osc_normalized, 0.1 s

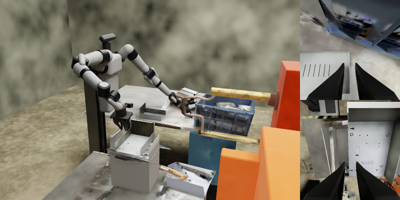R 357 -515 318, 2 21 -98, 100 -1 2, 23. L 529 434 28, 66 21 -72, 30 -95 0, 24. Camera 928 -1647 938, -33 88 -34, 94 35 0

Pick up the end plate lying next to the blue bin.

[0.000, 0.002, 0.022, 0.000, 0.000, 0.000, 0.47, 0.001, -0.002, -0.004, 0.000, 0.000, 0.000, 0.47]
